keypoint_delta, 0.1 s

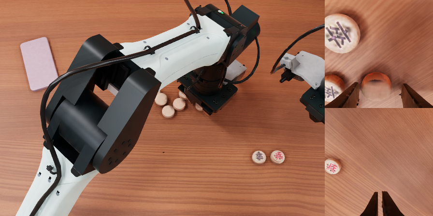R 283 622 292, 0 100 -1, 75 1 66, 6. L 81 691 349, 0 100 0, 71 0 -71, 39. Camera 707, 0 90 44, 100 0 0

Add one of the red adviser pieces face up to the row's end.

R500500500500500500500500500 L498503500495501507502499501
